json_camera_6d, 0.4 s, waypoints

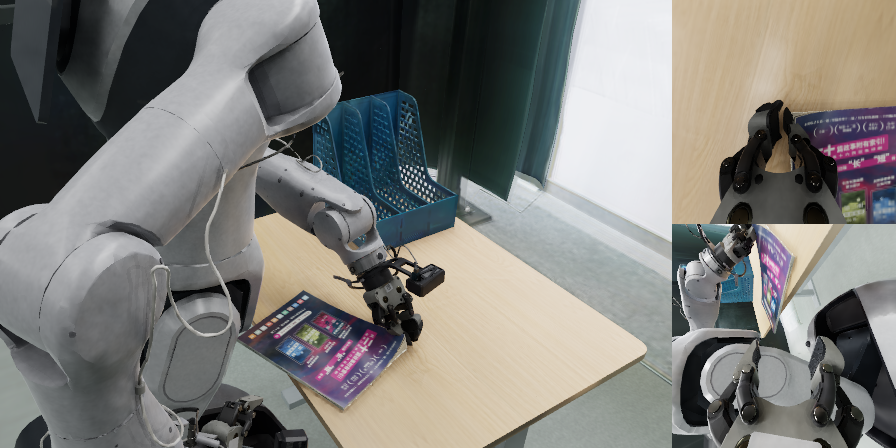R -118 291 849, 36 -5 93, -8 99 9, 72. L 132 211 1072, 48 88 2, -68 38 -62, 0. Camera 762, 0 -85 -52
{"right": {"position": [-0.118, 0.291, 0.849], "rotation": [0.929, 0.104, -0.356, -0.078, 0.993, 0.085], "gripper": 0.072}, "left": {"position": [0.132, 0.211, 1.072], "rotation": [0.557, -0.285, -0.780, -0.681, 0.381, -0.625], "gripper": 0.000}}

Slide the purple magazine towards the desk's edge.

{"right": {"position": [-0.118, 0.291, 0.849], "rotation": [0.929, 0.104, -0.356, -0.078, 0.993, 0.086], "gripper": 0.073}, "left": {"position": [0.096, 0.249, 1.013], "rotation": [0.384, -0.205, -0.900, -0.862, 0.269, -0.429], "gripper": 0.000}}
